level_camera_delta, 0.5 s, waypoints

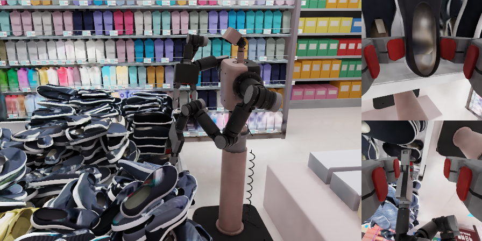R 17 587 1818, -8 95 -32, 96 16 24, 92. L -75 869 1699, -25 88 40, -16 -45 88, 32. Camera 1015, 0 34 94, 100 0 0

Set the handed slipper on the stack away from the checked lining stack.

R500500500500500500499 L533395474498529504470
